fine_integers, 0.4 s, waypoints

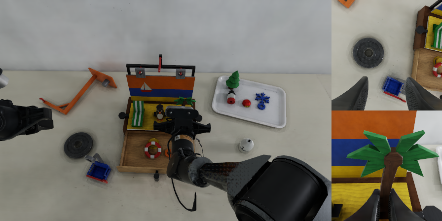R 470 -56 87, 94 -1 -34, -1 -100 0, 9. L 318 274 236, 44 -15 -88, 13 -96 23, 42. Camera 91 -20 628, 58 2 -81, 4 -100 0
46993,-5585,8700,25635,-183,18059,872,31815,27413,23611,28564,2667,6476,4211

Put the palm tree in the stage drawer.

46890,-5564,10734,25743,-211,17997,180,31815,27413,23611,28576,2664,6454,4342
